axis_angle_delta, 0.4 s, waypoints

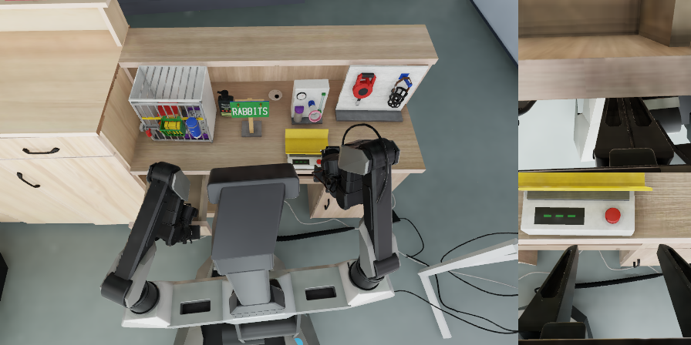R 347 -279 110, 76 -7 -65, -9 -100 0, 60. L 213 228 -62, 30 -3 -95, -10 -100 0, 0. Camera -109 -16 997, 46 -3 -89, -10 -100 -2

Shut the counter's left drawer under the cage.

right position: 0.0 0.0 0.0; gripper: 6.0
left position: 5.7 -0.5 -0.1; rotation: -0.13 -0.99 0.02 8.1
